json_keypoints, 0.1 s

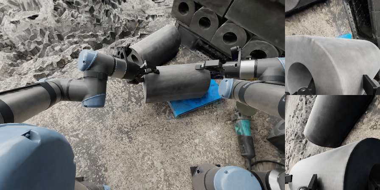R 472 -314 174, 37 77 -52, 1 -57 -82, 74. L 455 -91 174, 14 -80 -58, 3 -58 81, 75. Camera 67 11 755, 45 -7 -89, -8 -100 4
{"right": {"points": [428.2, -406.7, 236.7, 471.7, -287.7, 212.9, 473.0, -341.3, 135.0]}, "left": {"points": [438.0, 5.3, 243.3, 456.0, -118.8, 212.6, 453.0, -63.9, 135.4]}}

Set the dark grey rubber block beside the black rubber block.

{"right": {"points": [430.4, -392.9, 240.1, 474.7, -284.9, 200.6, 476.0, -316.6, 154.9]}, "left": {"points": [440.6, 19.3, 246.6, 458.4, -93.5, 200.5, 457.1, -61.7, 155.3]}}
